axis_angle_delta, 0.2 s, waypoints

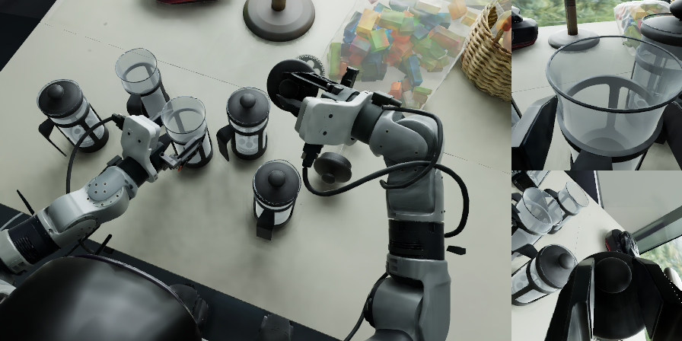R 378 -2 258, 28 93 -25, 67 0 74, 26. L 348 158 114, 95 -27 -15, -27 -96 1, 68. Camera 83 -70 686, 37 14 -92, 35 -94 0

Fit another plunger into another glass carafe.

right position: 0.8 5.0 3.4; rotation: 0.62 0.76 -0.18 16.4; gripper: 0.0
left position: -0.1 0.1 -0.1; rotation: -0.94 -0.20 0.29 0.3; gripper: 5.3
